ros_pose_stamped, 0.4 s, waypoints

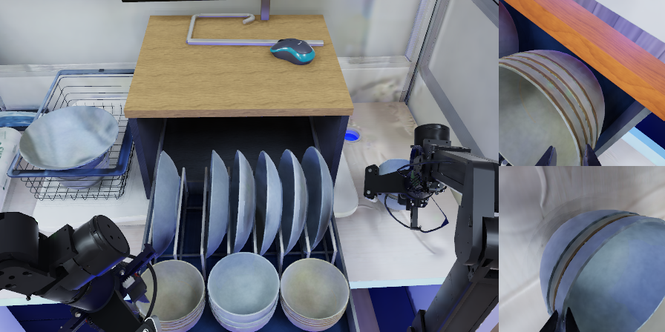R 363 -375 31, 50 -11 -86, 84 -18 51, 4. L 89 153 116, 24 -40 -88, -47 75 -47, 21. Camera -255 10 741, 71 -5 -70, -6 -100 1
right_pose: {position: {x: 0.3635, y: -0.3749, z: 0.0306}, orientation: {x: 0.749, y: 0.607, z: 0.166, w: 0.206}}
right_gripper: {position: 0.0044}
left_pose: {position: {x: 0.0888, y: 0.1532, z: 0.1161}, orientation: {x: -0.267, y: 0.933, z: -0.232, w: 0.061}}
left_gripper: {position: 0.0207}

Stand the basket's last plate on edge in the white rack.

right_pose: {position: {x: 0.3621, y: -0.3737, z: 0.0493}, orientation: {x: 0.749, y: 0.607, z: 0.165, w: 0.207}}
right_gripper: {position: 0.0000}
left_pose: {position: {x: 0.0977, y: 0.1856, z: 0.1547}, orientation: {x: -0.266, y: 0.933, z: -0.234, w: 0.060}}
left_gripper: {position: 0.0215}
